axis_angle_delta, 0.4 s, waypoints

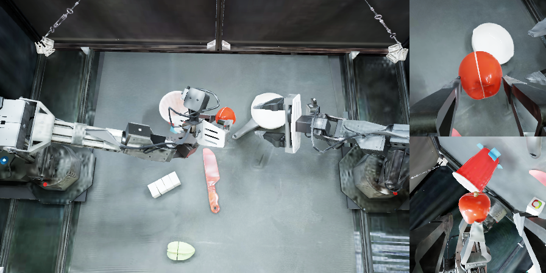R 120 -109 164, 29 84 -47, -74 -12 -66, 66. L 117 -11 164, 57 -55 -60, -40 -83 38, 44. Camera -197 14 1028, 30 2 -95, 3 -100 -1

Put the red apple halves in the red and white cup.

right position: 2.4 0.1 -2.9; rotation: -0.99 0.16 -0.01 27.0; gripper: 6.7
left position: 2.9 7.0 2.2; rotation: 0.93 0.35 0.10 26.7; gripper: 3.7
